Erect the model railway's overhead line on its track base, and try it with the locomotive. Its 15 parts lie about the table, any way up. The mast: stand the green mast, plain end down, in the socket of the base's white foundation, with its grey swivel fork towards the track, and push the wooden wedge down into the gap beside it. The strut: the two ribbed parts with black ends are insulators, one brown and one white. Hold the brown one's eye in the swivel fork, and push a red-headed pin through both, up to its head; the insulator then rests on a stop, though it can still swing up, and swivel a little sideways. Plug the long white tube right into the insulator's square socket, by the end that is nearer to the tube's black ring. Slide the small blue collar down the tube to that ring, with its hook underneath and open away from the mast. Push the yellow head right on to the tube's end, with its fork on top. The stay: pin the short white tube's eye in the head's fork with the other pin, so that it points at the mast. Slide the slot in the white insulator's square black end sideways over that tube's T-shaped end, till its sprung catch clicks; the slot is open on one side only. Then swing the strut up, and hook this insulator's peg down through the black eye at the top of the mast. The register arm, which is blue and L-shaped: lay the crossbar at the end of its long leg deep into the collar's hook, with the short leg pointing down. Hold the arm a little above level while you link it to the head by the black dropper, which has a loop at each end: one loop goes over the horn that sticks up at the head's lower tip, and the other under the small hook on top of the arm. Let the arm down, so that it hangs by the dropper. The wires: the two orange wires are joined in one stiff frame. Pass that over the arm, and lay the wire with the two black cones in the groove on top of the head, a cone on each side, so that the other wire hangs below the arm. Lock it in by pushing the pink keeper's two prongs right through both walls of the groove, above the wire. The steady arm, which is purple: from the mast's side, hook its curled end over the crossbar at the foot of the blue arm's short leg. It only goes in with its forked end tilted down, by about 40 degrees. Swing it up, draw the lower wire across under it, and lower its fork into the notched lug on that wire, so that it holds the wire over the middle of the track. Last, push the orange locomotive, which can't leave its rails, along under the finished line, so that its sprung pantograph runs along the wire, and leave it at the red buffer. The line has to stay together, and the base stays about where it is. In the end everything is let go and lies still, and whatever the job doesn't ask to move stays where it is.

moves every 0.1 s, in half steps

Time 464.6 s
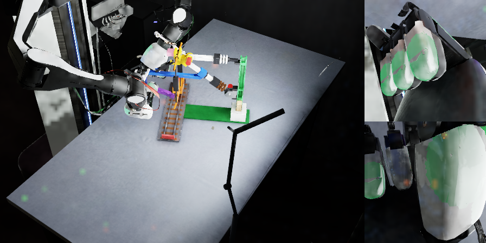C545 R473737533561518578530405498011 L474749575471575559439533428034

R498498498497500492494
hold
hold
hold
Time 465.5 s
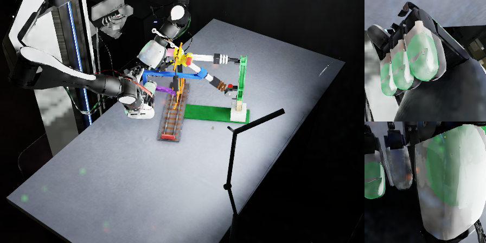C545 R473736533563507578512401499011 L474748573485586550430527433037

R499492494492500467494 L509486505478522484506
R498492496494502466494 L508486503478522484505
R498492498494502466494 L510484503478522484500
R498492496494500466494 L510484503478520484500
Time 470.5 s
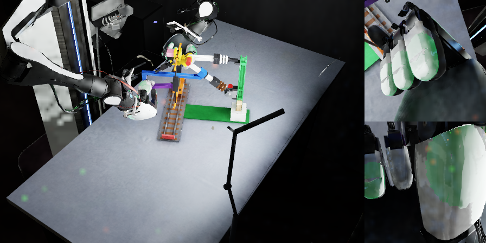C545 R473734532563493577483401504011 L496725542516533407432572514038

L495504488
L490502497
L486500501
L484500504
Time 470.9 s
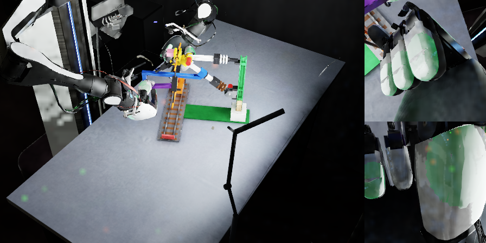C545 R473734532563493577483401504011 L494725540515532406432572514038

L490500503
L496502504
hold
hold
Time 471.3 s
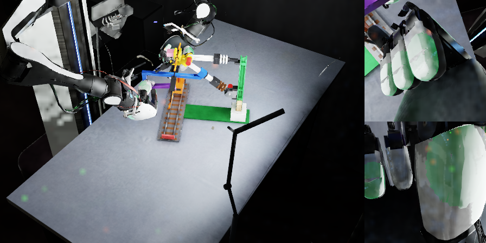C545 R473734532563493577483401504011 L493725540515532406432572514038

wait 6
L504500498
L506500497
L506498497
L504500500
hold
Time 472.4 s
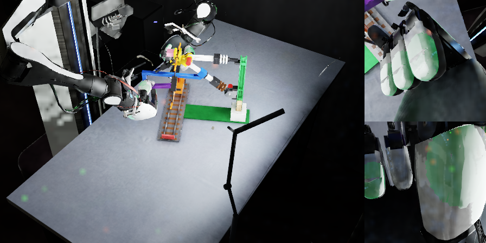C545 R473734532563493577483401504011 L494725541516533407432572514038

hold
R500502500501500506494
R502502502501500514494
R502504502504500518494
R502504502504500516494
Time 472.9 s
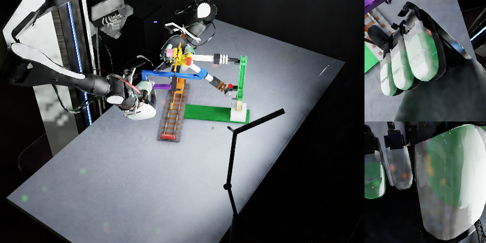C545 R473734532563497577491400503011 L494725541516533407432572514038

R502504500501500514494
R502502500501500512494
R502502502503500512494
R502502502503502510494
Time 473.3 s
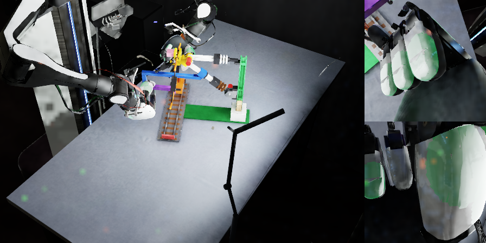C545 R473735532563500577498400502011 L494725541516533407432572514038

R502502502501500506494
hold
hold
hold
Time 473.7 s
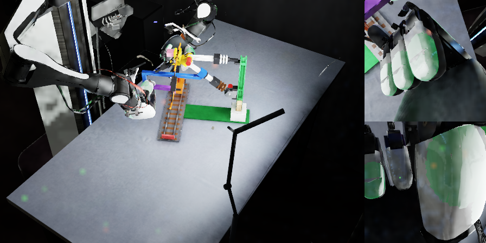C545 R473735532563501578499400502011 L494725541516533407432572514039

hold
R500500500502502502520 L502500502
R500500500502502502520 L507500505
R500502500500500500516 L508498519
R504498500500500498509 L507498529
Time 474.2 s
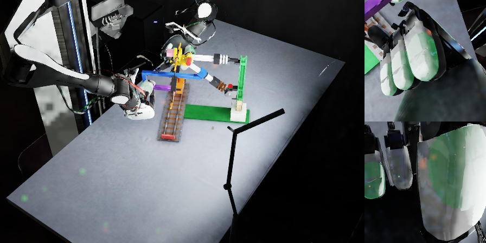C545 R472735532563502578501400502018 L495725542515531406432572514039

R504496500500500498507 L507498531
R502498500500500500506 L507498529
R500500500500500500505 L505496526
L503496524
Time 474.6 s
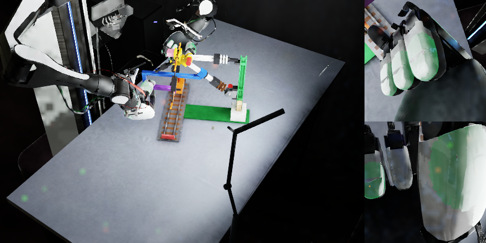C545 R472736532563502578501400502020 L496724546515532406432572514039

L502496520
L502498520
L500498520
L502498516
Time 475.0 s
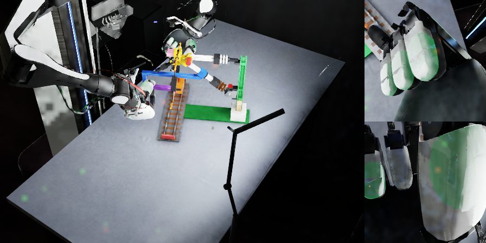C545 R472736532563502578501400502020 L496724549515532406432572514039

L501498510
L501500506
hold
hold
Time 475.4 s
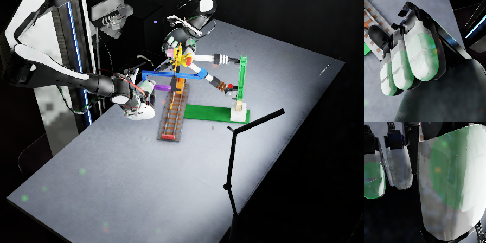C545 R472736532563502578501400502020 L496724550515532407432572514039

hold
hold
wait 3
R496500482500500500532 L495500507501492514460
R492500467500500500532 L492502515503482526460
